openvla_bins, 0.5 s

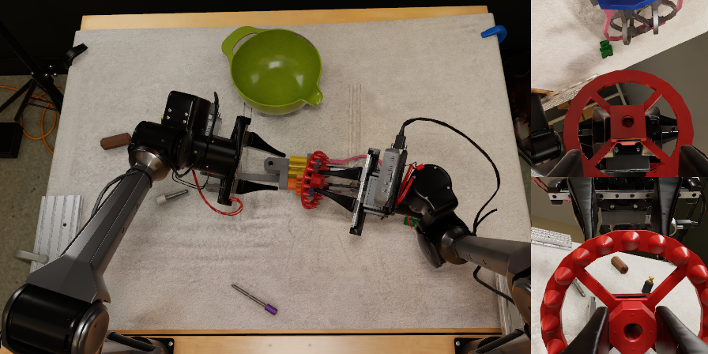R 97 9 868, -96 -22 17, 23 -97 3, 24. L 13 -11 858, 91 22 36, 22 -97 3, 49. Camera 968, -7 -37 -93

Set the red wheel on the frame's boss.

128 129 128 127 128 128 0 144 131 134 128 130 129 127
